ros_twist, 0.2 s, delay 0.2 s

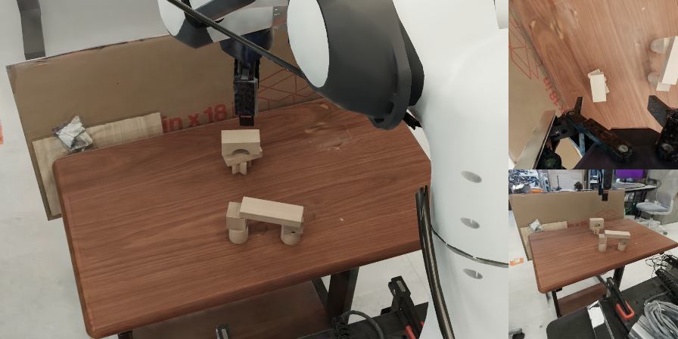R 625 36 163, 1 -3 -100, -95 32 -2, 88. Camera -173 254 944, 64 -18 -75, -26 -96 1

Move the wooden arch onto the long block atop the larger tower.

twist: {linear: {x: 0.015, y: 0.008, z: -0.040}, angular: {x: 0.03, y: 0.01, z: 0.08}}
gripper: {position: 0.088}
